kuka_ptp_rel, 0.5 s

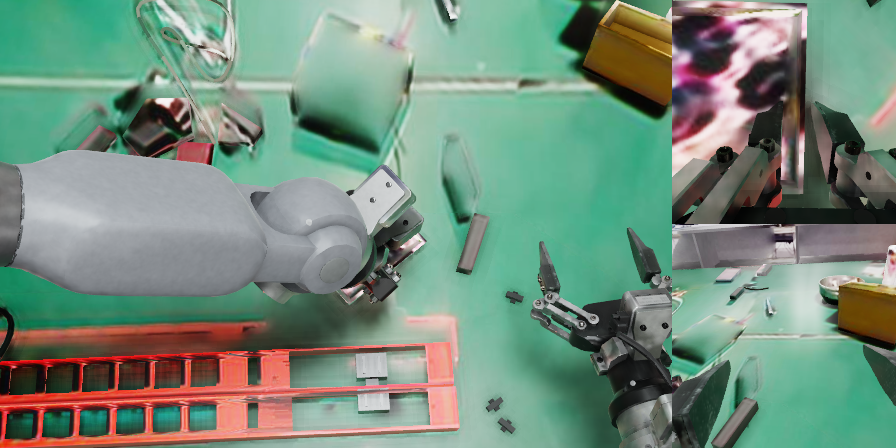R joints -99 75 34 129 12 -14 0, 428 -221 168, 96 13 -25, 15 -99 4, 88. L joints -32 -69 95 -100 -114 28 -27, 441 -22 27, 22 -26 -94, -76 -65 0, 20. Camera 116 32 991, 37 0 -93, 0 -100 0

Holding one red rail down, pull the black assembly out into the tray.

R: PTP_REL {A1 17.59, A2 -31.02, A3 -21.42, A4 9.45, A5 39.58, A6 -27.64, A7 34.21}
R: GRIP(54.3)
L: PTP_REL {A1 -8.48, A2 6.66, A3 4.82, A4 -10.11, A5 2.05, A6 -1.38, A7 3.23}
L: GRIP(0.0)
